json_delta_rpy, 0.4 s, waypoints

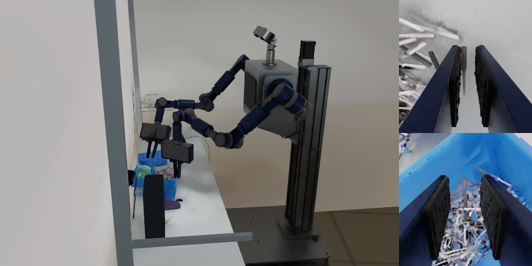R 584 -105 49, 24 52 -82, 91 -42 -1, 22. L 452 63 13, 1 -1 -100, -86 50 -2, 10. Camera 525 1775 858, -10 -93 -34, -99 11 0

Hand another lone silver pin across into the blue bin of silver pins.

{"right": {"position": {"x": 0.0, "y": -0.1, "z": -0.1}, "rotation": {"roll": 0.5, "pitch": 0.3, "yaw": 0.0}}, "left": {"position": {"x": 2.5, "y": 7.8, "z": -0.5}, "rotation": {"roll": -0.3, "pitch": 0.2, "yaw": 0.8}, "grip": 0.11}}
